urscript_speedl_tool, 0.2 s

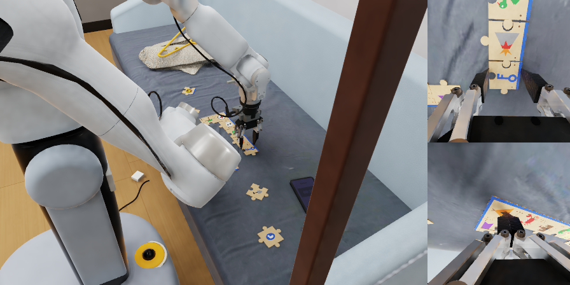R -15 812 829, 30 88 37, -78 0 63, 0. L 110 809 949, 0 100 -1, 90 0 44, 50. Camera 823, -1 64 77, 100 1 0

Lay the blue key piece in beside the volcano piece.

speedl(in_tool([0.000, 0.000, 0.000, 0.00, 0.00, 0.00]), a=5) # right
rq_move(255) # right
speedl(in_tool([0.002, 0.002, 0.002, -0.01, 0.02, 0.02]), a=5) # left
rq_move(151) # left
